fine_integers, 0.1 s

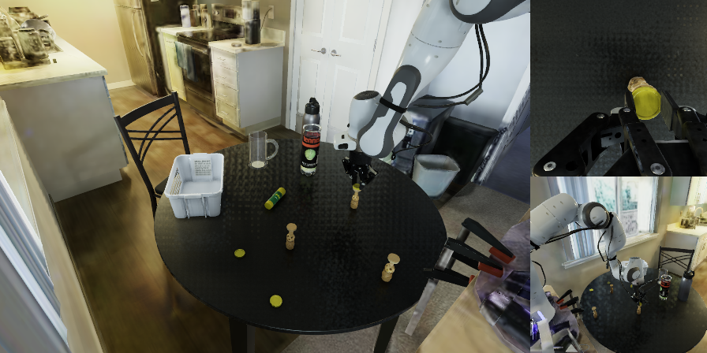R 575 -145 103, 0 -18 -98, -100 2 -1, 30. Camera 90 678 722, 65 -52 -55, -63 -78 1
57538,-14471,10313,21094,-21527,1944,3045

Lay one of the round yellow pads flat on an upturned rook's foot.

57604,-14759,10320,21114,-21515,1863,28
